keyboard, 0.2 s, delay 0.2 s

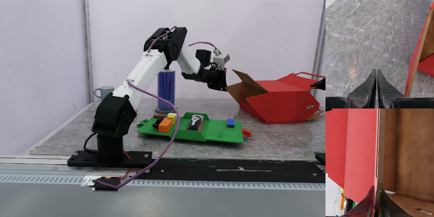R 576 160 917, -65 22 72, 38 92 6, 2. L 290 207 1108, 80 22 55, 56 2 -83, 0. Camera 300, 0 26 96, 100 0 0

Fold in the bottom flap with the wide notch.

R> x2 L> d2 f2 s11 i1 l1
